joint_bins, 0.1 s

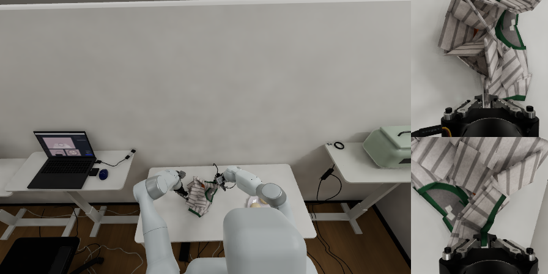R joints 18 83 -90 39 25 4 -33, 704 20 62, 34 37 -87, 80 38 47, 12. L joints -42 -72 135 -64 -123 28 31, 562 216 83, -2 -26 -97, -57 -79 22, 12. Camera -82 76 1356, 70 0 -72, -2 -100 -2

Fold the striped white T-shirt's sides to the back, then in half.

128 128 128 128 128 128 128 0 128 128 128 127 128 128 128 0
